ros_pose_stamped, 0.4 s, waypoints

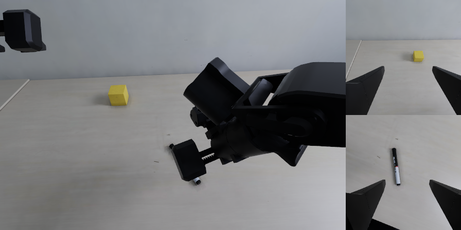R 210 -101 131, 44 15 -89, 38 -92 3, 80. L 356 297 309, 76 0 -66, 1 -100 1, 86. Camera -6 -24 456, 71 1 -70, -1 -100 -2
right_pose: {position: {x: 0.2103, y: -0.1013, z: 0.1306}, orientation: {x: -0.952, y: -0.194, z: -0.236, w: 0.033}}
right_gripper: {position: 0.0804}
left_pose: {position: {x: 0.3560, y: 0.2974, z: 0.3095}, orientation: {x: 0.910, y: 0.005, z: 0.415, w: 0.004}}
left_gripper: {position: 0.0858}

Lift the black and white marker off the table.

right_pose: {position: {x: 0.2109, y: -0.0823, z: 0.0883}, orientation: {x: -0.951, y: -0.251, z: -0.174, w: 0.044}}
right_gripper: {position: 0.0762}
left_pose: {position: {x: 0.3559, y: 0.2974, z: 0.3095}, orientation: {x: 0.910, y: 0.005, z: 0.416, w: 0.004}}
left_gripper: {position: 0.0860}
